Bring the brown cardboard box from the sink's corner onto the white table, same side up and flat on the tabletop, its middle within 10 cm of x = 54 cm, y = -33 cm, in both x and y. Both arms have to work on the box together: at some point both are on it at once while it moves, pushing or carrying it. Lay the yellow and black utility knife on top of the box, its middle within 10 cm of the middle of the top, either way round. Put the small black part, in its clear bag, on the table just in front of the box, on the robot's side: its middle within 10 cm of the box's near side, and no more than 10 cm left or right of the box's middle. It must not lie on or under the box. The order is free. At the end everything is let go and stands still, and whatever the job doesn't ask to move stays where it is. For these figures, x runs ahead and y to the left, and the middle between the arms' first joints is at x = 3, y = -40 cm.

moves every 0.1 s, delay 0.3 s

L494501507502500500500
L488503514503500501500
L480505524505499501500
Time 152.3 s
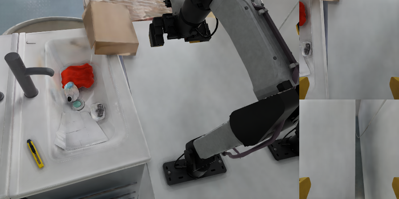C553 R642593397490589545597500523094 L526592367491589545597498523094

L475508529506500501500
L477509527505501500500
L478510527505502500500
L477509529506502500500
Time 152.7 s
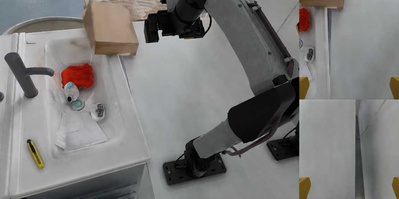C553 R642593397490589545597500523094 L521592373488586549597499526094

L476509531507502500500
L475510531507502500500
L476510531507502500500
L476510530506502500500
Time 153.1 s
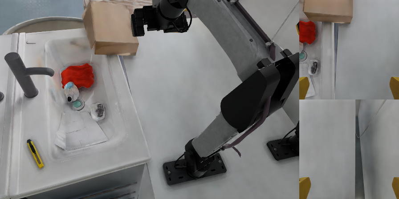C553 R642593397490589545597500523094 L512594383485582555596500527094

L476509531506502500500
L474507533508501500500
L473501534509501501500
L473497534510501502500
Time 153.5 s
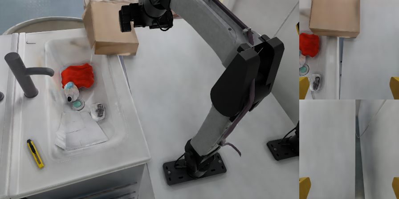C553 R642593397490589545597500523094 L503598393483578560596499528094

L472495535511501502500
L472495534511501502500
L472496534510501502500
L472496535510501501500
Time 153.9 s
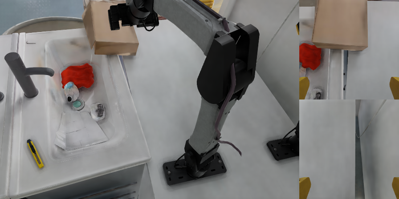C553 R642593397490589545597500523094 L493603404482574565596499528094

L472495535511501501500
L471495535511500501500
L471496534511500501500
L471496534510500501500
